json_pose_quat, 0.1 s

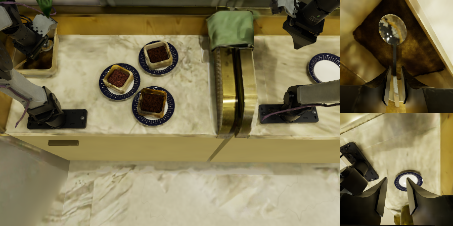R 178 -387 190, 8 22 -97, 93 -37 -1, 39. L 250 512 36, 27 4 -96, -59 -78 -20, 20. Camera -287 16 830, 35 -1 -94, -2 -100 0
{"right": {"position": [0.178, -0.387, 0.190], "rotation": [0.069, -0.823, -0.555, -0.095], "gripper": 0.039}, "left": {"position": [0.250, 0.512, 0.036], "rotation": [0.064, -0.936, 0.325, -0.120], "gripper": 0.020}}

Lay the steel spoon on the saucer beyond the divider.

{"right": {"rotation": [0.069, -0.824, -0.555, -0.094], "gripper": 0.040}, "left": {"gripper": 0.015}}
